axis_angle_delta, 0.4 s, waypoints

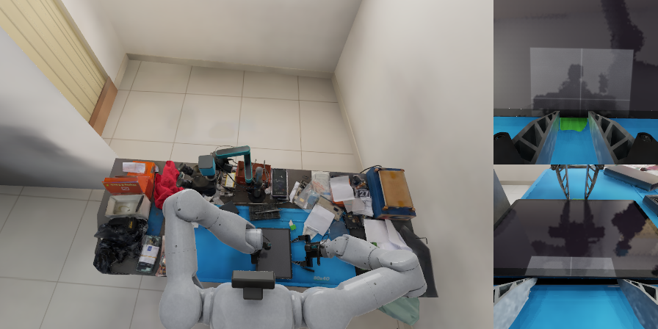R 226 -194 20, 0 82 -57, 100 -1 0, 82. L 225 -20 25, 1 -14 -99, -100 -1 0, 28. Camera 25 17 1273, 47 1 -88, 3 -100 0

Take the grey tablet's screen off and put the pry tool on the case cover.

right position: 0.1 1.5 0.0; rotation: 0.67 -0.52 0.52 0.1; gripper: 8.2
left position: 0.0 1.5 0.0; gripper: 0.1
